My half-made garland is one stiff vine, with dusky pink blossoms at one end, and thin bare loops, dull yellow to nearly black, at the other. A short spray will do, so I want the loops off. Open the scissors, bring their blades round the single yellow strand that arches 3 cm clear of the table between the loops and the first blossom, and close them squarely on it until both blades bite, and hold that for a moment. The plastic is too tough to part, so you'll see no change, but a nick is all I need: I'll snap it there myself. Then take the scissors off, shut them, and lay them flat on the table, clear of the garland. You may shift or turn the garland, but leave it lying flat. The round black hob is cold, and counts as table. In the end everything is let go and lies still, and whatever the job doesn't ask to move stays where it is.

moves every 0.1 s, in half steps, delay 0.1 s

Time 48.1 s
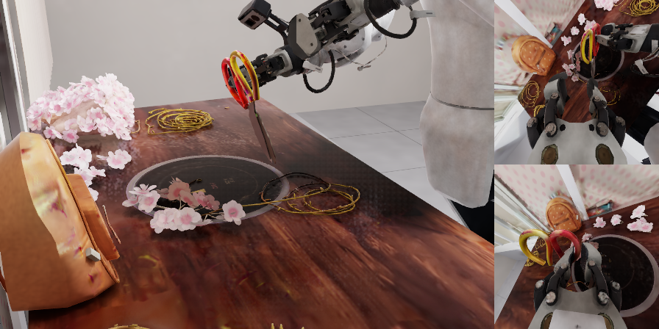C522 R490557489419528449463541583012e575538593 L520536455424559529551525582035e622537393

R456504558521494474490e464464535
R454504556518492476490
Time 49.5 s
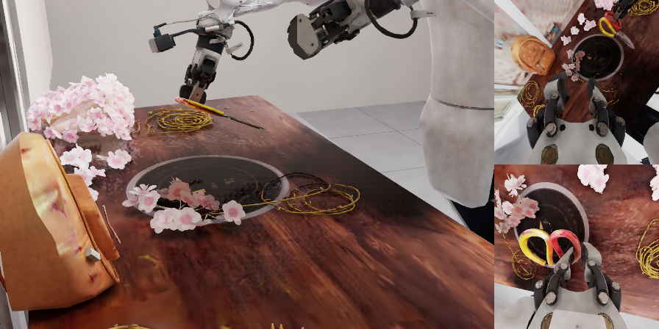C522 R470580526470591471465518592012e546519600 L520535455425558530552525582035e621534390

R490544541518494482490
R489536535514496485490
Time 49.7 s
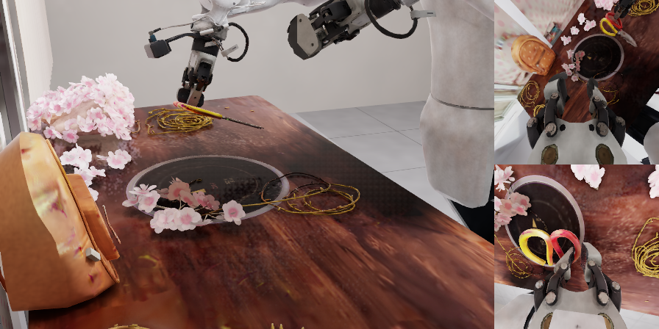C522 R470584530477594477463514592012e543519598 L520535455424558530552525582035e620533389

R489534533514496485490
R492546543518494482490
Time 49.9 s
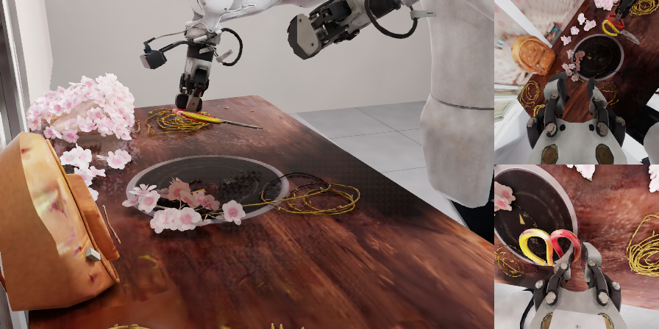C522 R469587533482596481462511592012e541520596 L520535455424558530552525582035e620533389

R492540535515498485490
R495538534515498485490
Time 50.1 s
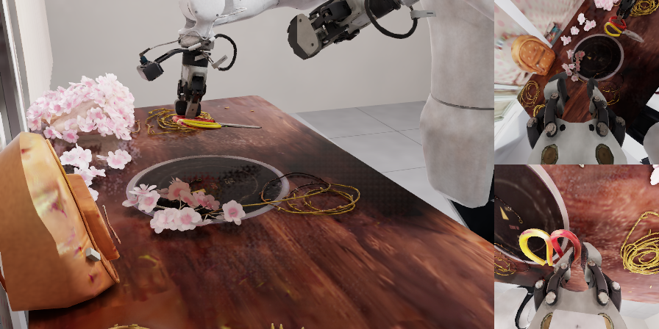C522 R468593538489599488461507592012e538521592 L520535455424558530552525582035e620533389

R497542534515496485490e472494477 Le497488488
R497540532513498487490e474490481 Le497488486
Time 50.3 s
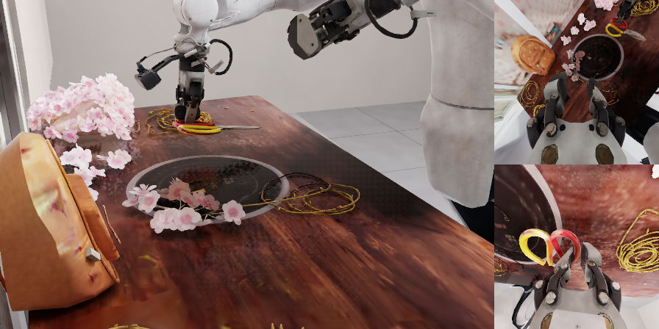C522 R469596541494599492460505592012e536520591 L520535455425558530552525582035e620532388

R496534524509498491490
R497530514507498495490
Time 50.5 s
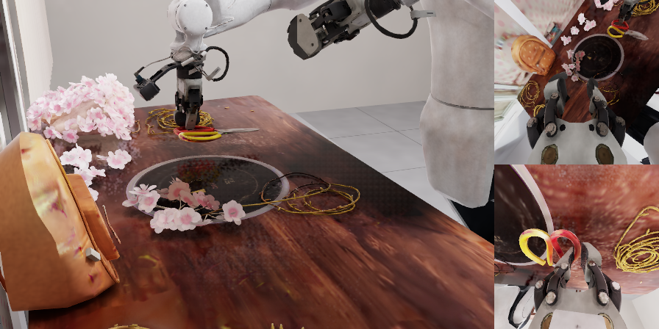C522 R468599544497600495459503591012e534520589 L520535455424558530552525582035e620532387

R501528508504500496490
R501522506
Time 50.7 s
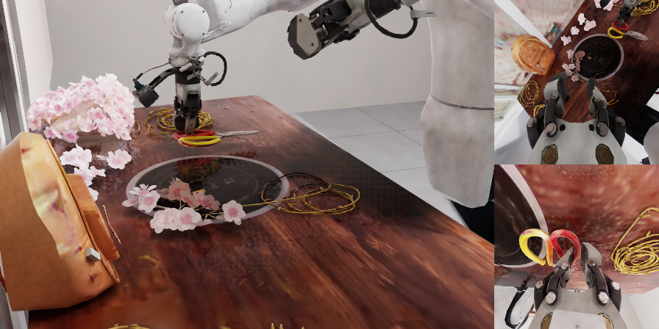C522 R468602545498600497459502591012e534521588 L520535455424558530552525582035e620532387

R500518504500500498490e490492495
R500518502e488490497
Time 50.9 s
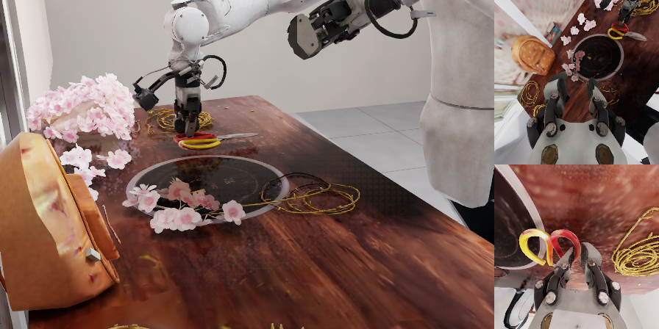C522 R468604545499600497459502591012e533520587 L520535455424558530552525582035e620531387

R500514504
R500514504
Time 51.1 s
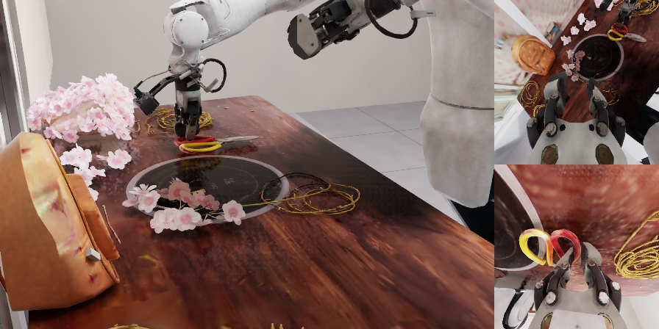C522 R468605545499600497458502591012e533520587 L520535455424558530552525582035e620531387

R500512502 Le497490490
R502510500 Le497490488
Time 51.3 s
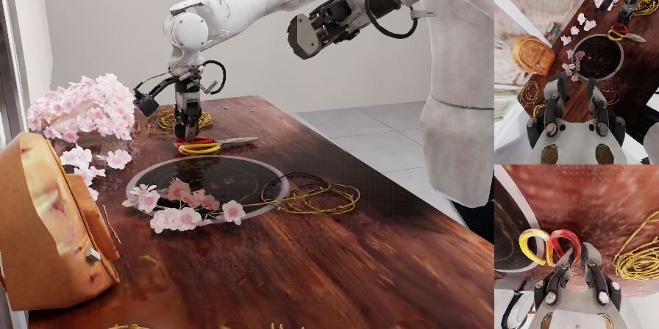C522 R468606545499600497458502591012e532520587 L520535455425558530552525582035e620531386

R502510500
R502508500
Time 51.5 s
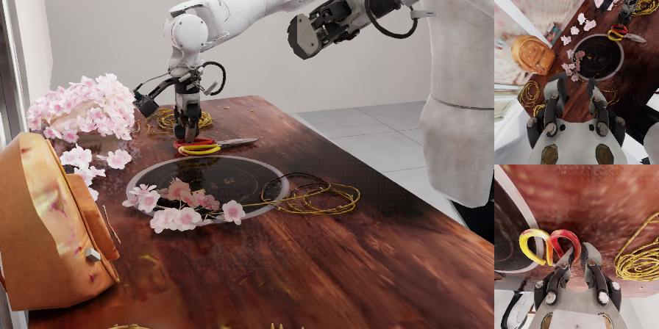C522 R467607545499600497458502591012e532520587 L520535455424558530552525582035e619530386

R504506500e494494499
R502504500e494492499
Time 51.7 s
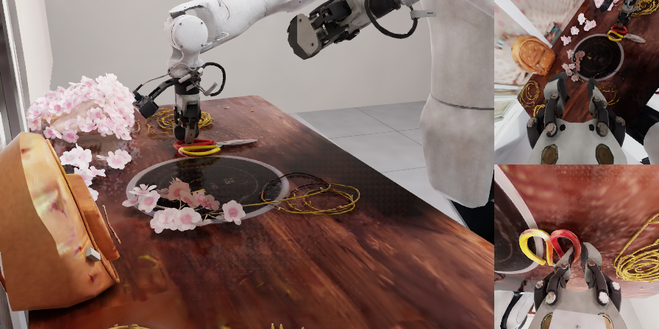C522 R468608545499600497458502591012e532520587 L520535455424558530552525582035e619530386

hold
hold
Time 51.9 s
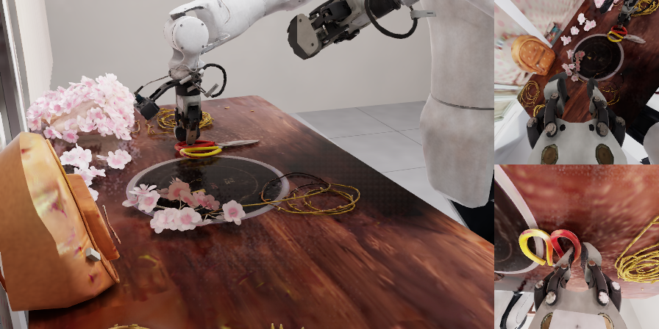C522 R468608545499600497458502591012e532519587 L520535455424558530552525582035e619530386

hold
hold
